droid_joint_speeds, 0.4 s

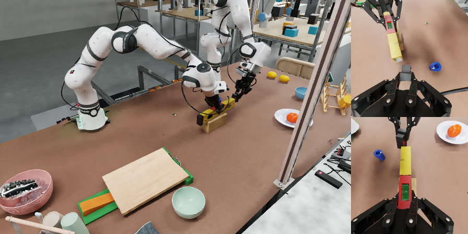R joints 48 40 1 -93 33 147 -69, 465 80 107, -3 43 -90, 100 6 -1, 33. L joints -15 8 -4 -137 -41 138 117, 440 300 128, -14 -43 -89, -97 24 3, 34. Camera 1270 -850 857, -67 51 -55, 61 79 -1

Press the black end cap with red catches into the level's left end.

[0.00, 0.00, 0.00, 0.00, 0.00, 0.00, 0.00, 1.00, -0.01, 0.05, -0.03, 0.02, -0.04, 0.06, 0.00, 1.00]
